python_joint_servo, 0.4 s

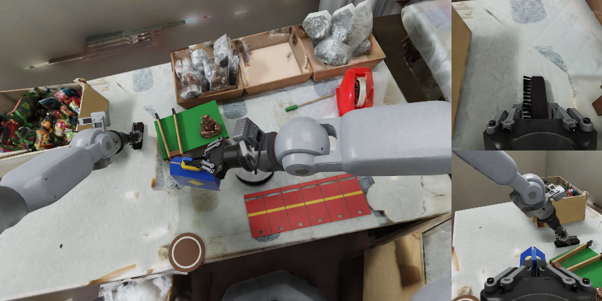R joints -139 -34 96 124 90 -15 1, 444 38 241, 41 76 -51, 88 -47 0, 7. L joints 143 61 -66 -65 -130 15 -8, 725 234 16, 56 -13 -82, -23 -97 0, 38. Camera 137 -56 851, 45 0 -89, -27 -95 -14
right.servo_j([-2.433, -0.596, 1.675, 2.156, 1.568, -0.259, 0.018])
right.gripper.move(0.007)
left.servo_j([2.497, 1.069, -1.155, -1.137, -2.269, 0.258, -0.138])
left.gripper.move(0.038)

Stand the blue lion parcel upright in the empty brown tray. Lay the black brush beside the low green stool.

right.servo_j([-2.368, -0.249, 1.629, 2.211, 1.508, -0.322, -0.047])
right.gripper.move(0.000)
left.servo_j([2.479, 1.064, -1.154, -1.152, -2.272, 0.267, -0.143])
left.gripper.move(0.000)
